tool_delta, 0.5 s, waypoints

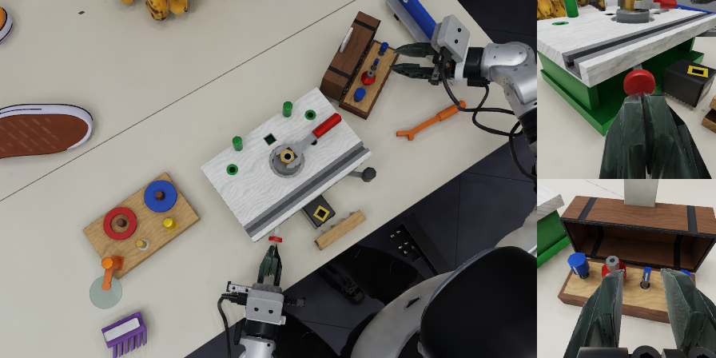R 228 689 389, -86 42 28, 31 0 95, 27. L 13 715 66, 16 10 98, 99 -1 -16, 0. Camera 771, 1 97 25, 100 -1 0

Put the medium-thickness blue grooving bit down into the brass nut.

R487537496483505508501 L500500500
